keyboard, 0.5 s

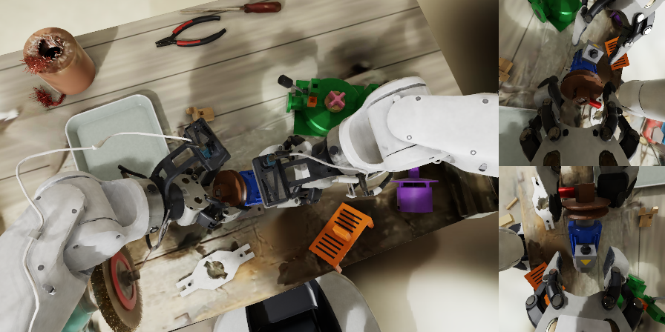R 68 594 103, -59 79 -16, -28 -2 96, 80. L -8 584 85, 72 64 24, 54 -31 -78, 77. Camera 703, 4 98 21, 100 -4 0

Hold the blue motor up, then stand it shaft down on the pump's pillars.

R> a4 f10 k4 q1 j16 L> x40
